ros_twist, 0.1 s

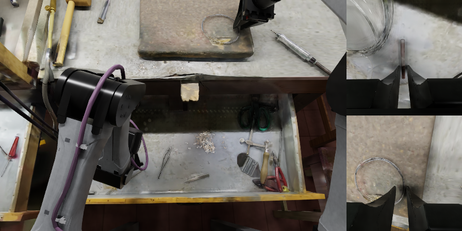R 560 -160 48, 45 24 -86, 6 -97 -24, 20. L 248 166 -244, 44 9 -89, 29 -96 5, 13. Camera 100 43 531, 37 -3 -93, -2 -100 2

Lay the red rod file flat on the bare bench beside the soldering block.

right_twist: {linear: {x: 0.000, y: 0.000, z: 0.000}, angular: {x: 0.00, y: 0.00, z: 0.00}}
right_gripper: {position: 0.020}
left_twist: {linear: {x: 0.000, y: 0.000, z: 0.000}, angular: {x: -0.03, y: -0.02, z: 0.00}}
left_gripper: {position: 0.000}
